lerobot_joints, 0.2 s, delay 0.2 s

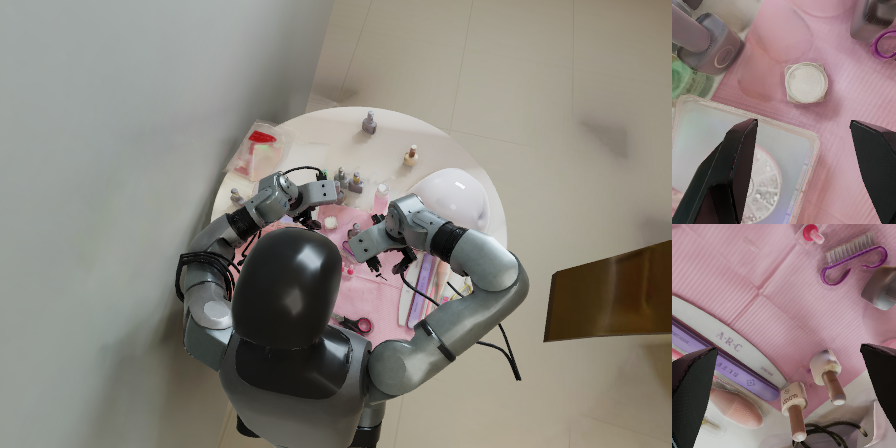R joints -122 -66 108 -17 30 15 63, 256 -104 115, -3 9 -100, 82 58 3, 80. L joints -69 39 -42 4 -5 66 -61, 339 64 54, 19 -41 -89, -94 -35 -4, 53. Camera -82 -69 897, 44 9 -90, 21 -98 0
{"right_j1.pos": -122.4, "right_j2.pos": -66.0, "right_j3.pos": 108.5, "right_j4.pos": -16.8, "right_j5.pos": 30.0, "right_j6.pos": 14.9, "right_j7.pos": 63.0, "right_grip.pos": 98, "left_j1.pos": -69.2, "left_j2.pos": 38.6, "left_j3.pos": -42.2, "left_j4.pos": 4.2, "left_j5.pos": -5.4, "left_j6.pos": 65.8, "left_j7.pos": -60.9, "left_grip.pos": 65}

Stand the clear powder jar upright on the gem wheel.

{"right_j1.pos": -123.8, "right_j2.pos": -70.5, "right_j3.pos": 111.6, "right_j4.pos": -21.8, "right_j5.pos": 22.8, "right_j6.pos": 11.2, "right_j7.pos": 64.8, "right_grip.pos": 99, "left_j1.pos": -78.2, "left_j2.pos": 32.8, "left_j3.pos": -49.9, "left_j4.pos": 18.6, "left_j5.pos": -3.9, "left_j6.pos": 58.3, "left_j7.pos": -67.0, "left_grip.pos": 63}
